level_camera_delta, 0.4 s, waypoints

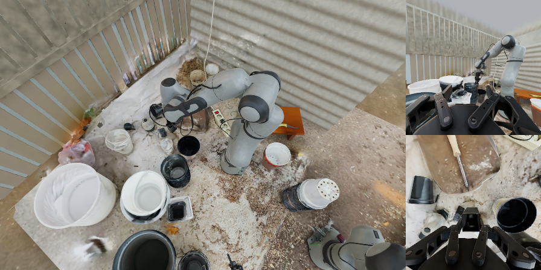R -193 1032 607, -8 99 -7, 74 1 -67, 48. L 47 798 -80, -39 -10 92, 92 -1 39, 88. Camera 1224, 0 89 46, 100 0 0

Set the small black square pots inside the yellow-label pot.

R529471470501446501460 L500500500
